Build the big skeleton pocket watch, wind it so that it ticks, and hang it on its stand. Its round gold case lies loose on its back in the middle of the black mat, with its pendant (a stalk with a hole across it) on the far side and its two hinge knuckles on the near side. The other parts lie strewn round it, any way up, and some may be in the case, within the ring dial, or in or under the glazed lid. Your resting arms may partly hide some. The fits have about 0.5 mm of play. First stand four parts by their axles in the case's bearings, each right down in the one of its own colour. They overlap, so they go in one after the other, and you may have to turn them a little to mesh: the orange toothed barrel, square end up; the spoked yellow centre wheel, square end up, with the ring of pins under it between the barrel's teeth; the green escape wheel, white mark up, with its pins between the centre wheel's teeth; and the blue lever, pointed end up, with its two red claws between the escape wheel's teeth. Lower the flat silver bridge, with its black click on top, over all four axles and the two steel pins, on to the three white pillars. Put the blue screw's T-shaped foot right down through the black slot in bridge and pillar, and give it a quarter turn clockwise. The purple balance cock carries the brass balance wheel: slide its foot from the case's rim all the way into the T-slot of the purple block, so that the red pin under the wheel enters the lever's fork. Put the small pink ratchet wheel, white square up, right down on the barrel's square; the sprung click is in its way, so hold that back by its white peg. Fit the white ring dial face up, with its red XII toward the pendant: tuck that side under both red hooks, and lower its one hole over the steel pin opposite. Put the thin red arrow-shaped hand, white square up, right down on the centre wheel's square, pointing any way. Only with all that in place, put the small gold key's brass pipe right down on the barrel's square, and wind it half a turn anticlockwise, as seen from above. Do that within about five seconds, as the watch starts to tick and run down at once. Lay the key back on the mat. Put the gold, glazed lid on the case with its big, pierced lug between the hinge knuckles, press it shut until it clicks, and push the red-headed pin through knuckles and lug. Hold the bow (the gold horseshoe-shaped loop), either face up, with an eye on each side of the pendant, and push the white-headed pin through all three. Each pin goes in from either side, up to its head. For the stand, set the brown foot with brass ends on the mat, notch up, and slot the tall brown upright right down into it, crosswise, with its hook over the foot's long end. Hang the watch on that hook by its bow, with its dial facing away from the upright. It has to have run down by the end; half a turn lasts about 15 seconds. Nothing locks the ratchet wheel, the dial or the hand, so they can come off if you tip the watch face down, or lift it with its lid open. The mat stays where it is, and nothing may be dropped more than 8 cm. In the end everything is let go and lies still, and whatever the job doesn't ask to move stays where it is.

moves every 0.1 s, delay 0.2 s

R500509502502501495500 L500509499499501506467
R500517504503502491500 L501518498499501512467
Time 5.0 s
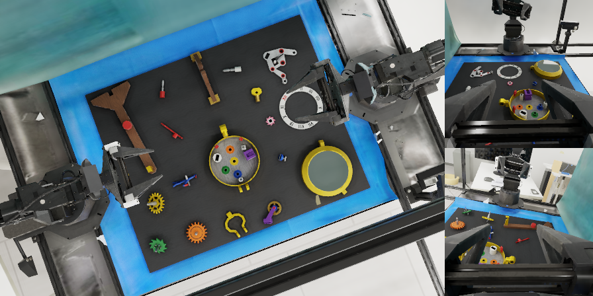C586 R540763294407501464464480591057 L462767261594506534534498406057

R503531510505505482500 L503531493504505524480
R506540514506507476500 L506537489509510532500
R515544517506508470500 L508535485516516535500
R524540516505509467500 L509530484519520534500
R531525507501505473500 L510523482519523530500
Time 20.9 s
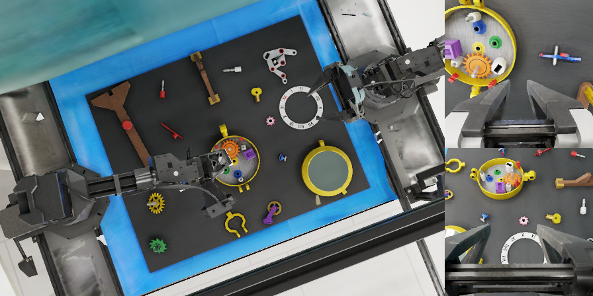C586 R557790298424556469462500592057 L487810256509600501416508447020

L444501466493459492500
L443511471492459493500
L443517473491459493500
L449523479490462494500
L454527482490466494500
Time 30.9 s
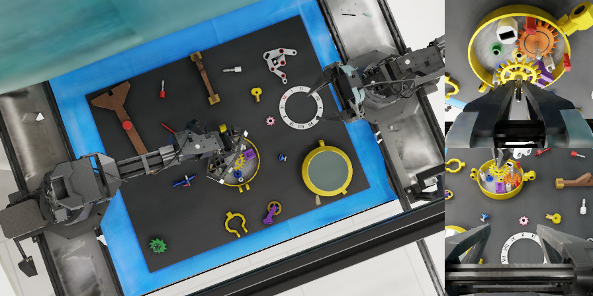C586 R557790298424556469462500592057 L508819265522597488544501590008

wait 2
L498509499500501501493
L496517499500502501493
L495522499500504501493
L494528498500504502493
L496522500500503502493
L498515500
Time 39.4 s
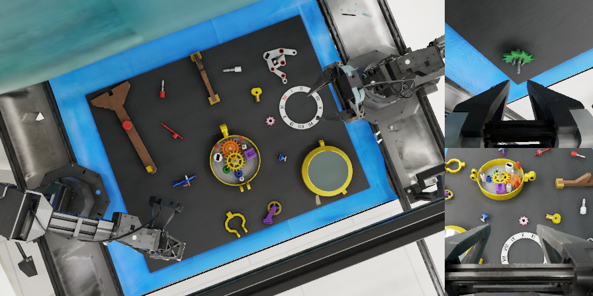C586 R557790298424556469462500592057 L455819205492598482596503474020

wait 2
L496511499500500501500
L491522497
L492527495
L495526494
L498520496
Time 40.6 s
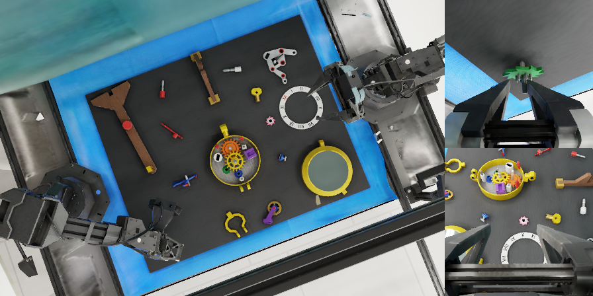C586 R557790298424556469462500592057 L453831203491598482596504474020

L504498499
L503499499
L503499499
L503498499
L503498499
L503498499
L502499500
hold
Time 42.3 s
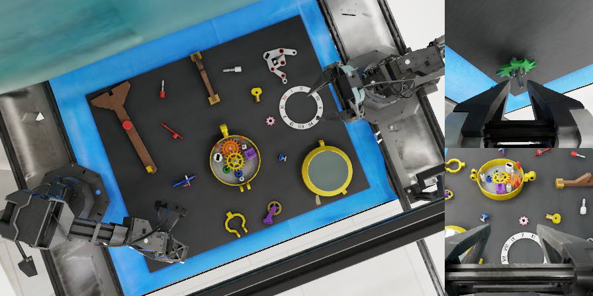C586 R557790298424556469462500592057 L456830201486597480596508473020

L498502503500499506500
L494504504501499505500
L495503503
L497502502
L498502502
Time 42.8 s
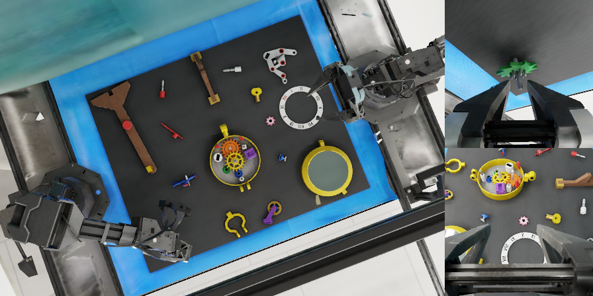C586 R557790298424556469462500592057 L456830202479596480595515473020

L498502502
L498501502
L498501502
L498501501
L498501501
L498501501
hold
L499501501500500500480
L499501500500500500480
L499501500500500500491
hold
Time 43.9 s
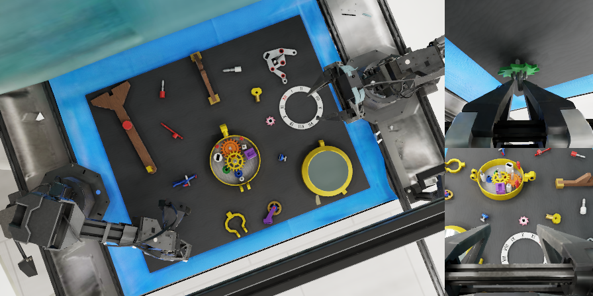C586 R557790298424556469462500592057 L455830202478595480595516473007

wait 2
L499495500500500499496
L499489500
L500485500499500498496
L501483499498500497496
L502488499
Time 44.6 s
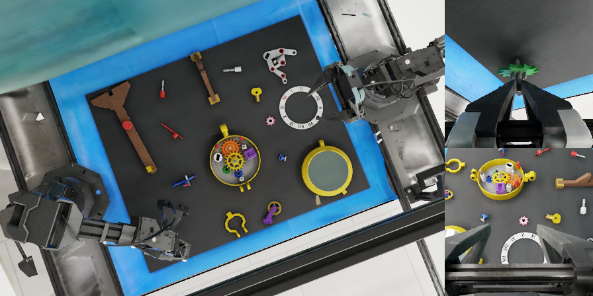C586 R557790298424556469462500592057 L454829202478595480595516474005

L502493500
L502496500
L502496499
L503495499
L502496499
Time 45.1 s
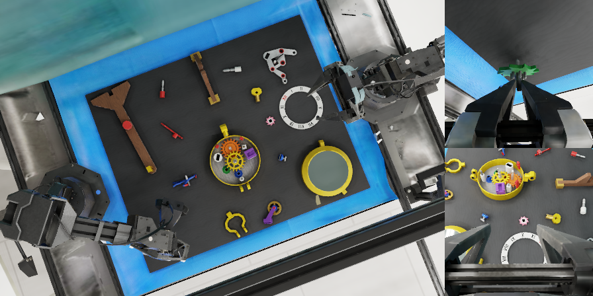C586 R557790298424556469462500592057 L454826202480596479595514474005

L501498500
L502499500
L502499500
hold
L502499499
R488498497497504492461 L509496508506502500496
R476494493494508484461 L517492517511503501496
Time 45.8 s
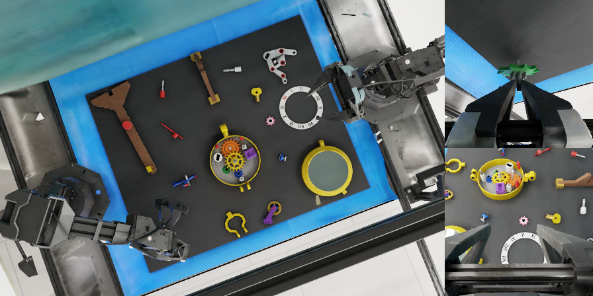C586 R557790298424556469462500592057 L455826202480596478595514474005

R466495492490514472475 L527496536521504503496
R464498490487516464494 L533502551530505505496
R462501487483516460500 L539504562535504505496
R461500485481515460500 L542503566538504504496
R458499483477512461500 L546498567539503501496
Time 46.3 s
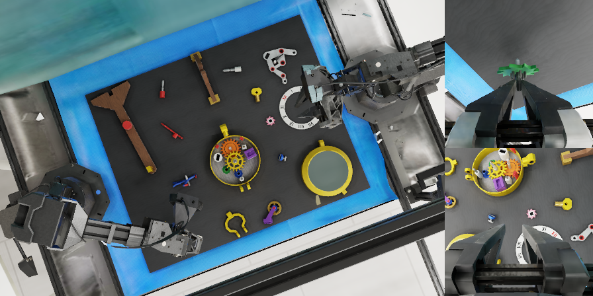C586 R544791295450582472486525596018 L466824218475596511593527475005

R456498482474511462500 L548494566540503499496
R453497484471509465500 L550488563540502497496
R451496485468507468500 L552484562541501495496
R462498487474505477500 L554479558542501492496
R473498489481503486500 L555475555543501490496
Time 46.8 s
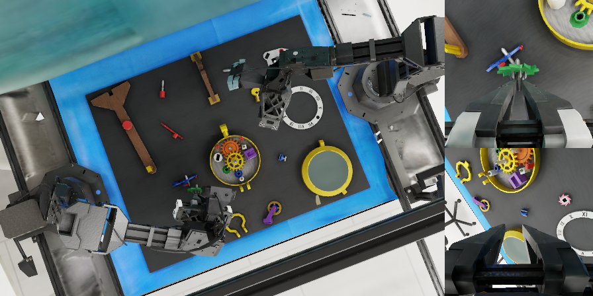C586 R524794287496583445526554580018 L486822246476574563593536492005

R489496490489501494500 L556471549544502488496
R499495493494500498500 L555467544544503486496
R503492496 L551467535542504485496
R503491498 L546468527539504484496
R503491498 L535475520529503488496
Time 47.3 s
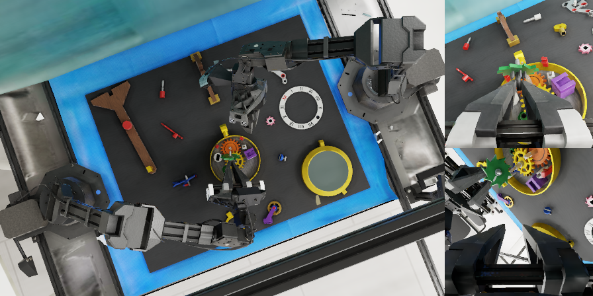C586 R518797285506574433538561570018 L507813266485530594597522508005

R503491498 L526480515519503491496
R503491498 L513488509510502496496
R503491499 L505493503506501498496
R502491499 L502496499503501499496
R502493500 L502495499
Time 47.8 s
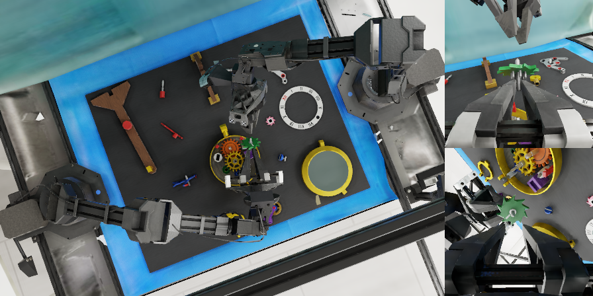C586 R518796284506573432538561569018 L519806274490499600599508510005

R501494500 L501494499
R501496500 L502494499
L502494499
L501495499
L500496499
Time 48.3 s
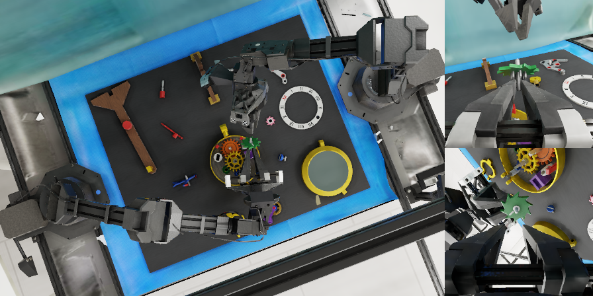C586 R518795284505573432537562569018 L519806274491498600599508509005

L501498499
L500498499
L500498499
L500498499
L500498499
L500498499
hold
L500498500
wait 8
R502510494
R504520488
R503523483
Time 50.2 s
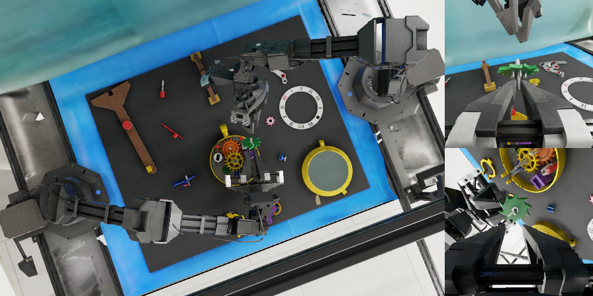C586 R518795284505573431537562569018 L519805274491497600599507509005

R503524480
R502521483
R501518487
R499512492500499499500
R497507495
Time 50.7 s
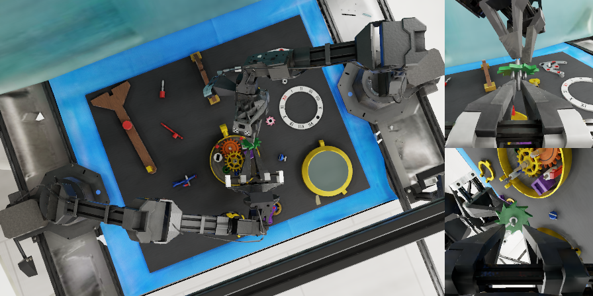C586 R519801278503573431536563569018 L519805274491497600599507509005

R497505497
R498505498
R498504498
R497504497
R497504498
R498504498
R498503498
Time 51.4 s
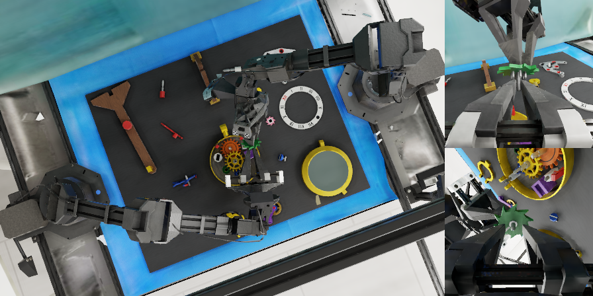C586 R519803277504572431536563569018 L519805274491497600599507509005

R498501499
hold
hold
hold
hold
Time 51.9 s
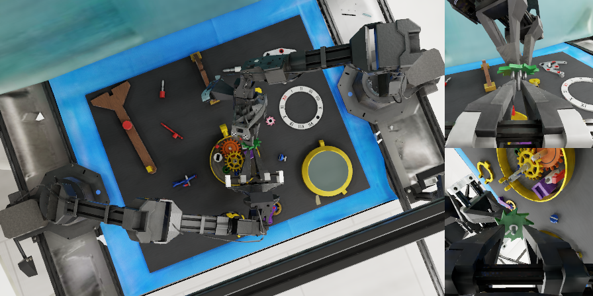C586 R519803277505572431536563569018 L519805274491497600599507509005

R500501500500500500482
R500500500500500500482
R501501500500500500490
R501500500500500500491
R501501500500500500491
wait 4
R500500500500500500514
R500500500500500500508
R500500501500500500505
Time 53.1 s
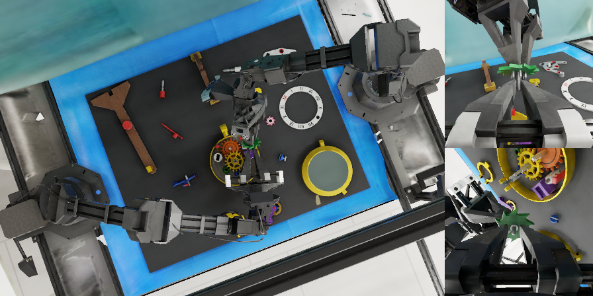C586 R519803277504572431536563569011 L519805274491497600599507509005

hold
hold
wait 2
R500494506500501501500 L503498497498503492496
R500488512499502502500 L505498495496506483496
R499480519496497504500 L512497498493510472496
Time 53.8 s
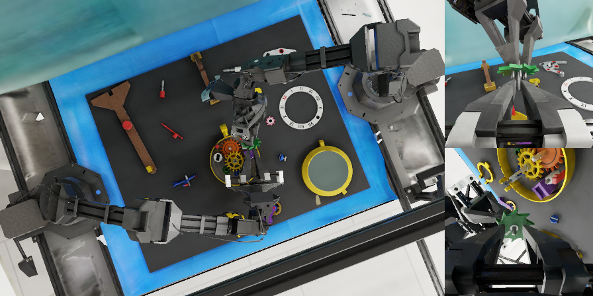C586 R519803277504573431536563569018 L519805274492498600600504508005

R499473525494491506500 L518496501490512465496
R502474523488482507500 L521497503491510470496
R506480521484475507500 L522498503492507477496
R508492513485478504500 L513502503495503488496
R507497505487484503500 L505503504498501496496
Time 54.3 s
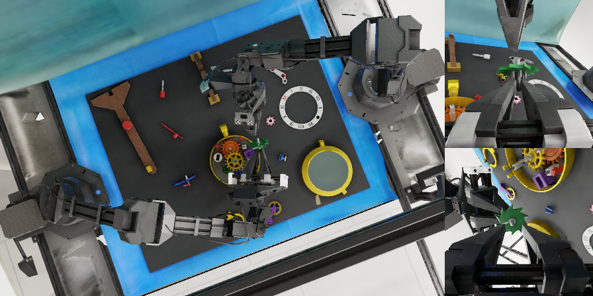C586 R521796285516564425517573566018 L526804273508509599592460496005

R504499501492492501500 L501503504
R502499501496498500500 L501502504
R500498501 L501502504
R499498501 L501502504
R499498502 L501502504
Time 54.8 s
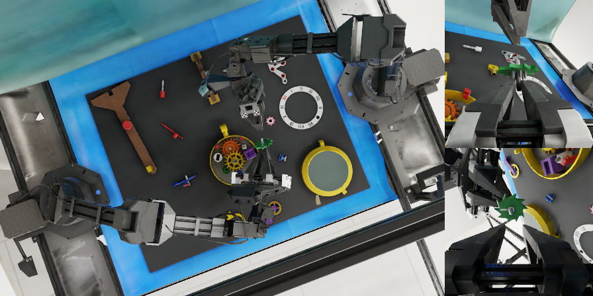C586 R524797286526556422508580560018 L527804273510510599590457496005

R499498502 L501502504
R499498502 L501502502
R499499501
L500502500
L500503500
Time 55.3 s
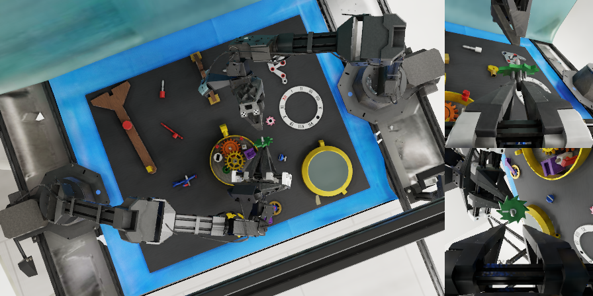C586 R523796286525556421508580559018 L528803274509510599590456496005

L500503500
L500503500
L500503500
hold
hold
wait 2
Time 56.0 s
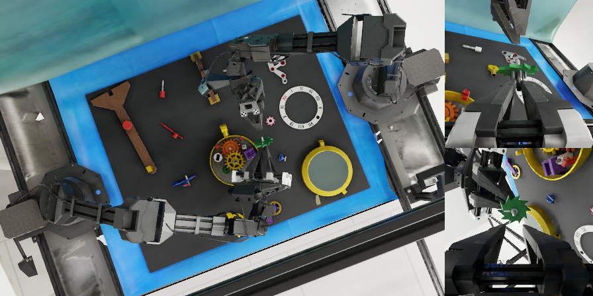C586 R523796286525556421508580559018 L528804274509510599590457496005

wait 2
R505507493499500499500
R510514485
R510516479
R509515476
R507511479
R504509483
R501504490
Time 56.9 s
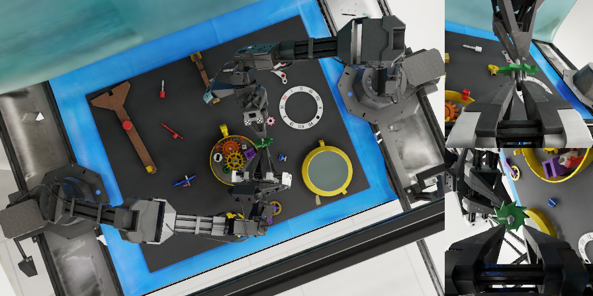C586 R527802280525555420509581558018 L528804274509510599590457496005

R498501494499499501500
R498500497
R499501498
R499501498
R498501498
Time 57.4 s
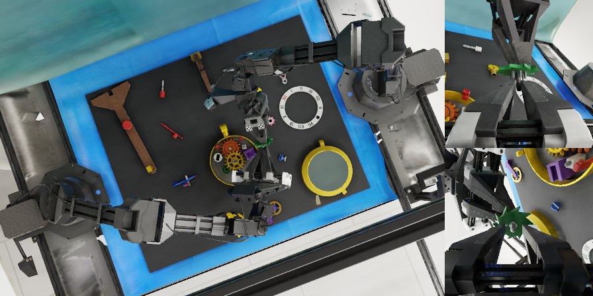C586 R527802278525554420508581558018 L528804274509510599590457496005

R498501498
R499501498
R498500498
R498500498
hold
hold
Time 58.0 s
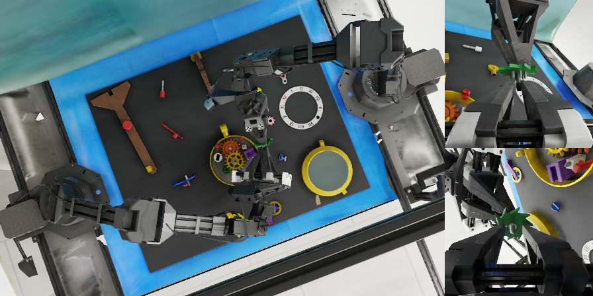C586 R527803277525554420508581558018 L528804274509510599590457496005

hold
hold
R500499500500500500482
R500500500500500500482
R500500500500501500490
R501500500500501500495
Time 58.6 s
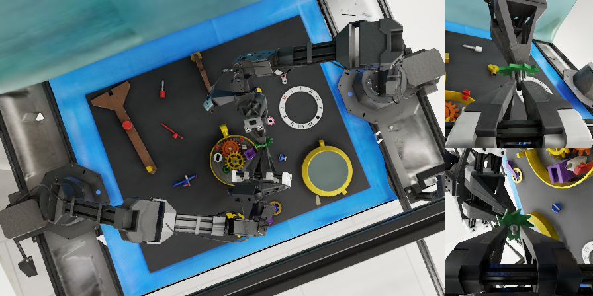C586 R526803277525554420508581558008 L528804274509510599590457496005

hold
hold
hold
hold
hold
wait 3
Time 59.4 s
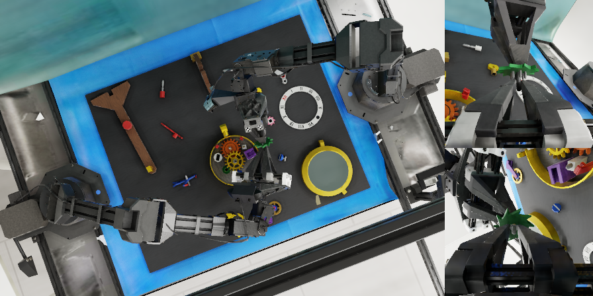C586 R526803277525554419508582557005 L528805274509510599590457496005

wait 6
L500500501500500500514
L499499501500499500512
L500499500499500500508
hold
hold
hold
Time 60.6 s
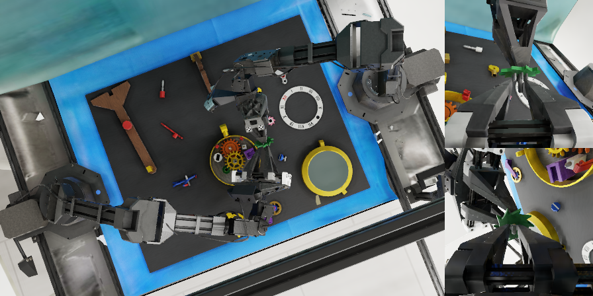C586 R527803277525555420508581558005 L527804274509510599590457496015

L500497487
L500494474499500499500
L499493467
L500494463
L499498474
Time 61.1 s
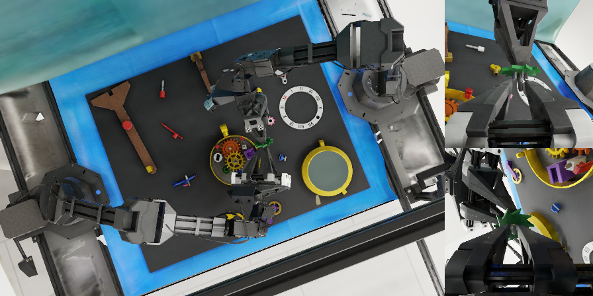C586 R526803277524554420508581558005 L527803270507510599590456498015

L498502487500501501500
L499502495
L499502496
L499502497
L498501496
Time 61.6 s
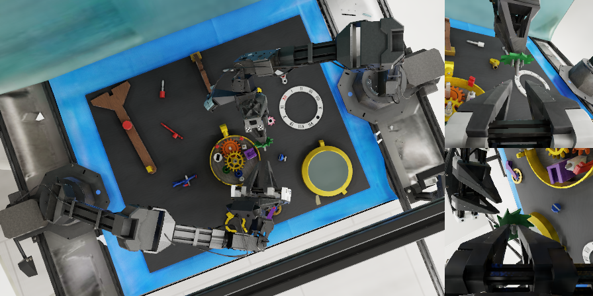C586 R526803277524554420508581558005 L527803264509510599590456497015

L498501496
L499502497
L499501498
L500501498
L500501498
L500500498
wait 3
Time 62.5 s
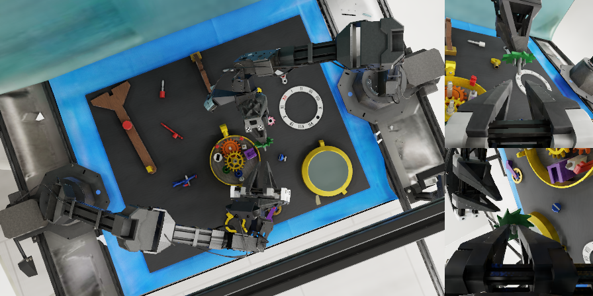C586 R527803277525554420508581557005 L527803264509511599590457497015

hold
L493494503495501508500
L485489506491502516500
L473478514483506523500
L464473522477508527500
L453472526474512528500
L445476526473515526500
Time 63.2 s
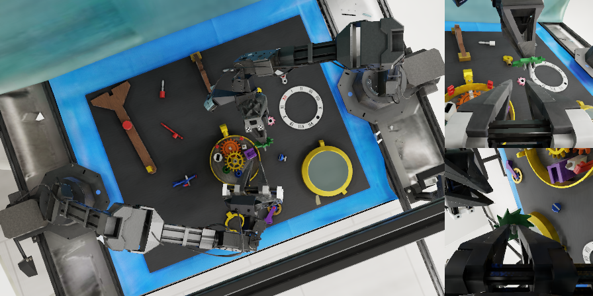C586 R527803277525554420508581557005 L520799265510527596598479495015

L438481517473521522500
L433485509473524519500
R491495494506497501496 L430491500476528513500
R484490488511493502496 L429496494478530508500
R480500481522488504496 L430501486483532502500
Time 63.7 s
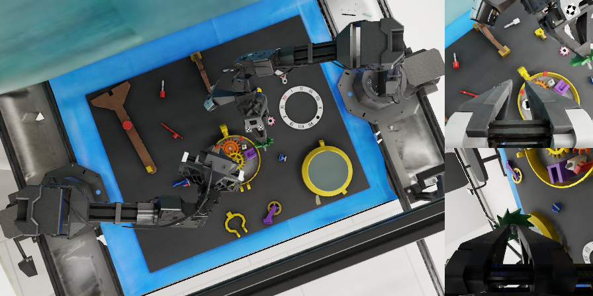C586 R526802277525556421508580559005 L490787272521569569591512461015

R480515479531485504496 L432505481486532497500
R476524479537485509496 L437509476492532491500
R472527480538487513496 L441513475497531486500
R465527479537490519496 L451516476503526484500
R460527478535492523496 L458517480506521482500
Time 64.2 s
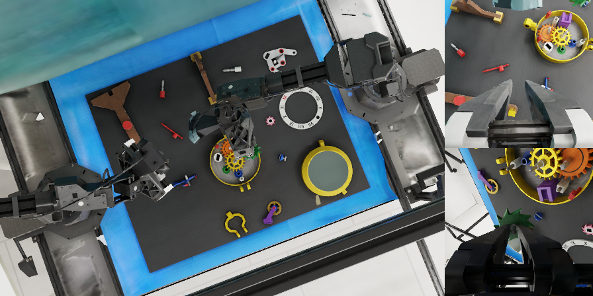C586 R516806269529587459487546588005 L459786263555575538556500417015

R462528478528493523496 L471516484505514487500
R466531478522494522496 L480513492503506490500
R481531490514497514496 L493506496500502495500
R494530499509498506496 L502499500498500497500
R497518503504500502496 L505499501
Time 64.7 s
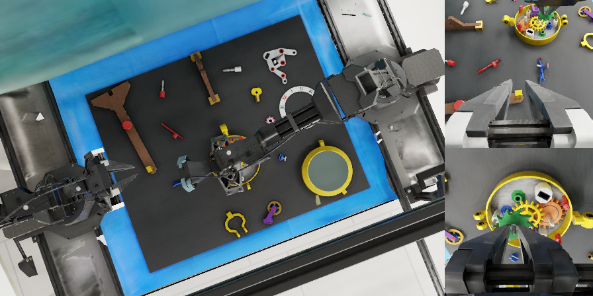C586 R504818259504600495470506595005 L445790257575558531537502407015

R497509503 L505501502
R497503502 L505502502
R497502502 L505501502
R497500501 L504501502
R497500501 L504502502
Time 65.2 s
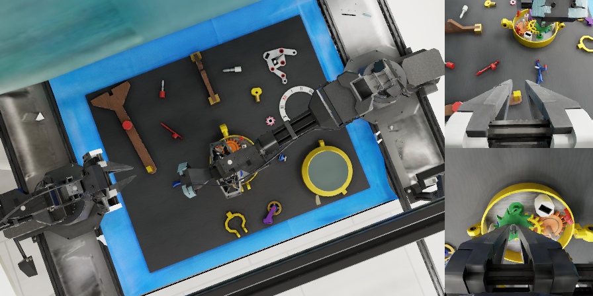C586 R503823258501600500468500595005 L445789256577556530536500407015

R497500501 L504502502
R496500501 L503500502
R497501501 L502498501
R498500501 L501497501
hold
